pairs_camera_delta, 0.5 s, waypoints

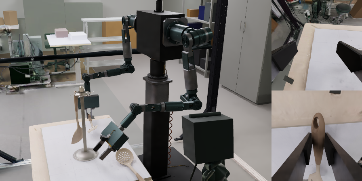R -338 188 2208, 2 96 29, 96 -9 25, 22. L -180 306 1491, -67 74 -8, -44 -30 85, 80. Base. Camera 978, 0 -94 -34

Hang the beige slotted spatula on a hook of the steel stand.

R: position x=+47 y=-77 z=-96 rotation rx=-0.1 ry=-25.7 rz=-9.7 grip=-22
